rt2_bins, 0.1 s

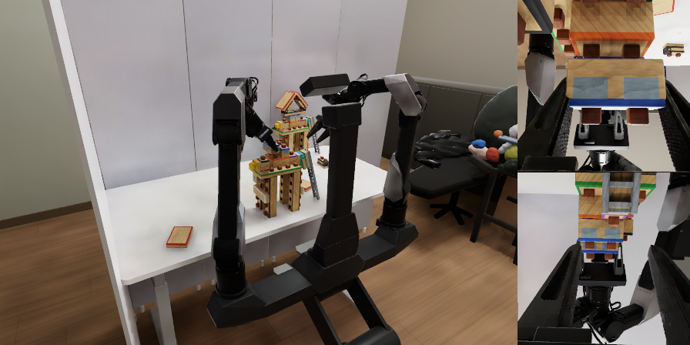R 220 -117 255, 4 81 -59, -100 4 -1, 50. L 244 54 246, -4 -61 -79, 100 -7 0, 63. Camera -638 602 613, 79 -45 -41, -49 -87 0

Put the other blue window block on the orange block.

0 128 128 128 128 128 128 120 127 126 127 128 128 128 197
